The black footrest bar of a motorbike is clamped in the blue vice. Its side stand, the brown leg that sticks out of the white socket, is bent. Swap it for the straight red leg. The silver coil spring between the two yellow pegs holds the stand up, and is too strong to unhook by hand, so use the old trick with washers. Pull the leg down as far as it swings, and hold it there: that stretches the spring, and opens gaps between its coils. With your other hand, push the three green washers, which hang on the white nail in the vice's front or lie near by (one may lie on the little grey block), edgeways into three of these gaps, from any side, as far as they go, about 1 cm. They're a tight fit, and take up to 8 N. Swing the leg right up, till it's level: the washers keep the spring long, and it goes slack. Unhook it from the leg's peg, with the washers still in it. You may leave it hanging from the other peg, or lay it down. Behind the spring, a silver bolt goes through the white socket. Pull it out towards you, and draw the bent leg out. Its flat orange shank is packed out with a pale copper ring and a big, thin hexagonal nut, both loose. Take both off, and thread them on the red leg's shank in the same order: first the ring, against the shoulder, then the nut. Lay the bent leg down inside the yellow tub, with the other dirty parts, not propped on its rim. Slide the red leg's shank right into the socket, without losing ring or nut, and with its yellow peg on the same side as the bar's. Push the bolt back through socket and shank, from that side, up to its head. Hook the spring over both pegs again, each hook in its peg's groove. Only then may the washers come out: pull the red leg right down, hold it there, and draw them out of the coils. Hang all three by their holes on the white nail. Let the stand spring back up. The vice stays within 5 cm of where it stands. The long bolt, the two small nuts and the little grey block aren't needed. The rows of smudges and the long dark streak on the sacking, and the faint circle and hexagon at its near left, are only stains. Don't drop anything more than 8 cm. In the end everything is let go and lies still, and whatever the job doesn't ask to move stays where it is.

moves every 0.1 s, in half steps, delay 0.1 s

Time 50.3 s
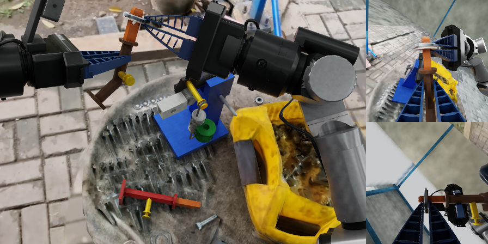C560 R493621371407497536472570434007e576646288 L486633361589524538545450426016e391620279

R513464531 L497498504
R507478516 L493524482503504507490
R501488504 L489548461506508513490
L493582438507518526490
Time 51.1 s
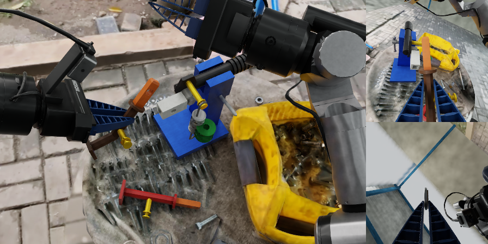C560 R495616376407497536472570435007e574640291 L489655342587546519535471411016e390621278

L539594420518542534490
L541594420518544534490
L543594419518544534490
L545592419520544534490
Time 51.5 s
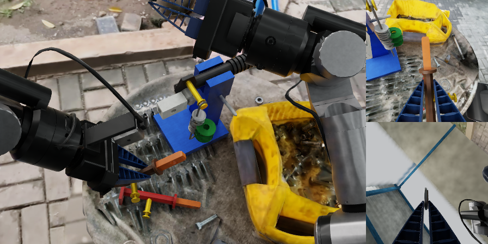C560 R495616376407496536472570435007e574640291 L497675325575566501511490401016e396625283

L545594419520544536490
L544594417518544536490e571530546
L542592416518542536490e581536543
L533584431515532527490
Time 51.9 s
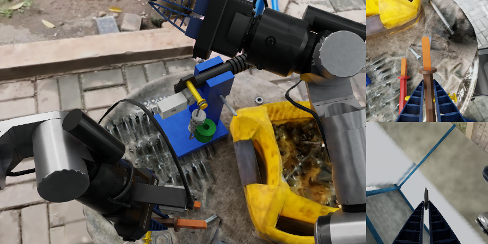C560 R495616376407496536472570435007e574640291 L506694309554584491480502402016e408628292

L522576445512526523490
L507562473506512513490
L504548491
L497528506
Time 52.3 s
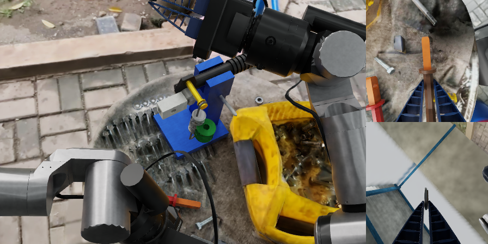C560 R495616376407496536472570435007e574640291 L510708299541590490465506406016e419633296

L498512500
hold
hold
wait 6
L498502502500500500514
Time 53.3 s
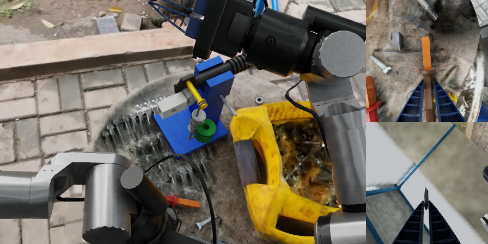C560 R495616376407496536472570435007e574640291 L510710299541590490466505406016e419635296

L498502502500500500511
L498502502500500500508
hold
hold
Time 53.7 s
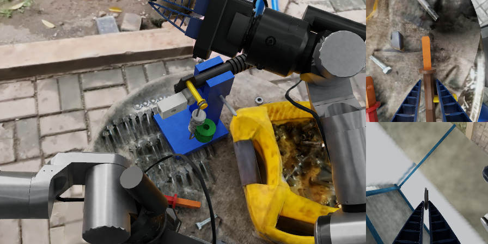C560 R495616376407496536472570435007e574640291 L510710299542590490466505406026e419634296

hold
L487474504
L475446505
L475438548500486512507
L479448583499474526507
L486460611504474525509
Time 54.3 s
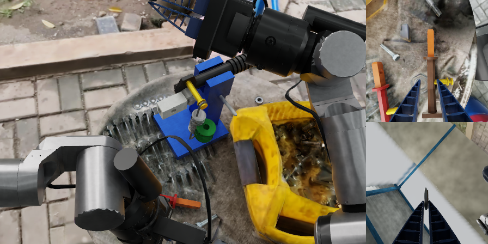C560 R495616376407496536472570435007e574640291 L504702305536593491472501404030e418629297

L488472618504480521506
L488484597502488513506e545498512
L495488570501496504500e530508505
L498494532
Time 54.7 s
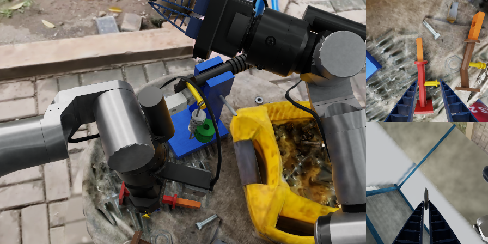C560 R495616376407496536472570435007e574640291 L501697326524597497484501401039e428624301

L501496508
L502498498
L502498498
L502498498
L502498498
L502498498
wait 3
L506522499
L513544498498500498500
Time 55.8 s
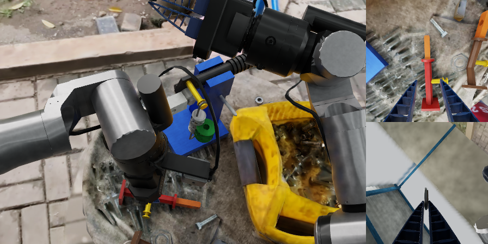C560 R495616376407496536472570435007e574640291 L502697329525597497484501401040e429626301

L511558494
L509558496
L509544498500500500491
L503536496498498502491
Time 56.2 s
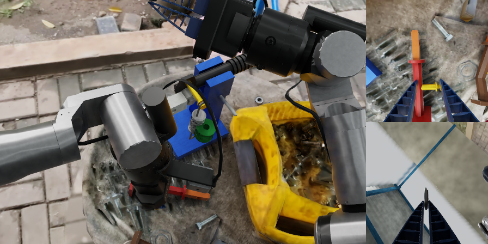C560 R495616376407496536472570435007e574640291 L505705329527596497484501401038e432630301

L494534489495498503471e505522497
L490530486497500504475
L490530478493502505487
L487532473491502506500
